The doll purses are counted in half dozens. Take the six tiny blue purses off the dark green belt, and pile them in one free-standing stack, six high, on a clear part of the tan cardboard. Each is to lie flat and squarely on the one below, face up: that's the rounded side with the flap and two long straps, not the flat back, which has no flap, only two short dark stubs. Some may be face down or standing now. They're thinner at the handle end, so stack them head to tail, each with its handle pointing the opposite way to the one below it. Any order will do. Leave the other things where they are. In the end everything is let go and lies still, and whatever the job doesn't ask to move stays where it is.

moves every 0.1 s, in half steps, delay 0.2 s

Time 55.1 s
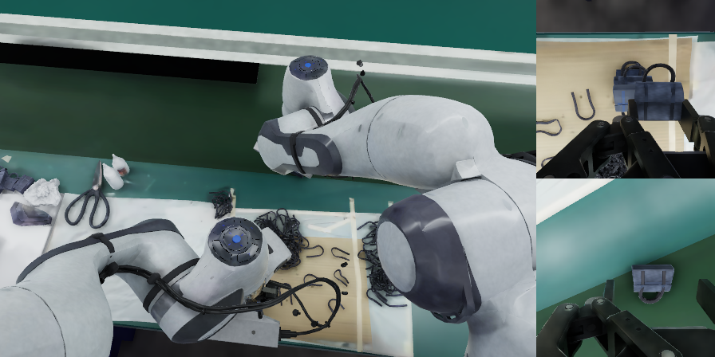C562 R521732383501600500414501551075e558602291 L490719299497600500401497510041e427575241

R498506504 L535498515501500494490
L535498515501500494490
R500492500 L531500513
R502492498 L523504508
R502494496 L512506505
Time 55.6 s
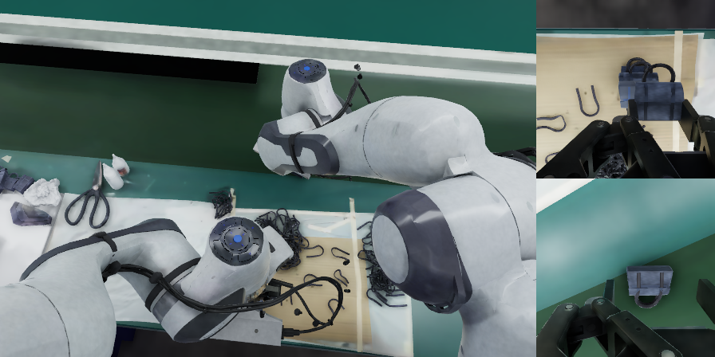C562 R521735385500600500414500551075e558605293 L494718300499600501400499510041e428575242

R501494494 L504506502
R501494494
R501494494
R501494494 L496496500
R501494494 L496496500
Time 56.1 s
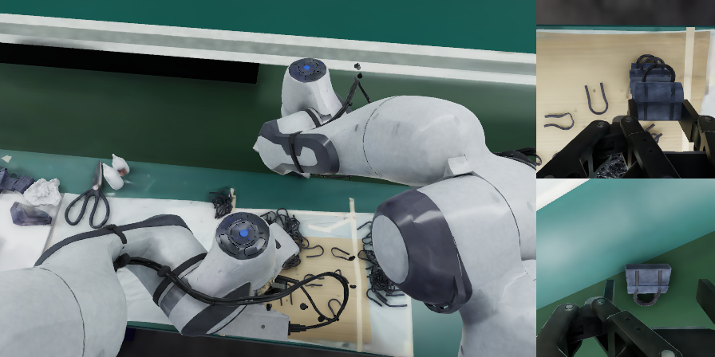C562 R521735385500600500414500551075e558605293 L495720300500600500400500510041e430575245

R501494494 L496496500
R501496492 L496496500
R501496492 L496496500
R503498492 L496496500
R501500492 L496496500
R501500494 L496496500
L496496500
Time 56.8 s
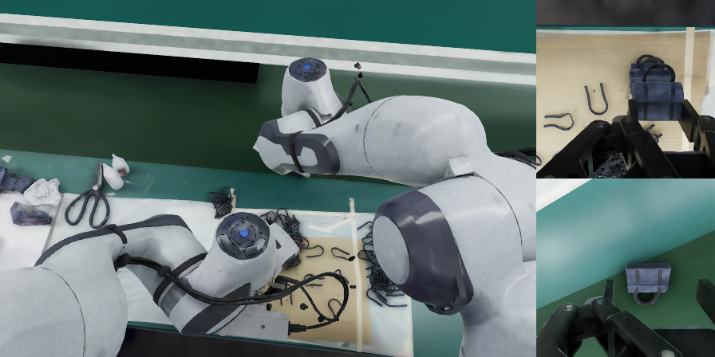C562 R521734385500600500414500551075e558604292 L495720300500600500400500510041e430575245

L496496500
L498496500
L496496500
L496496500
L496496498
L496498498
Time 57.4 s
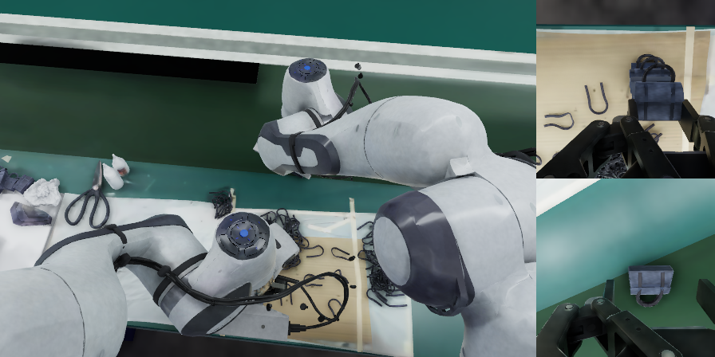C562 R521734384501600500414501551075e558604292 L495719301500600500400500510041e430575245

L496500496
L498500496
hold
hold
hold
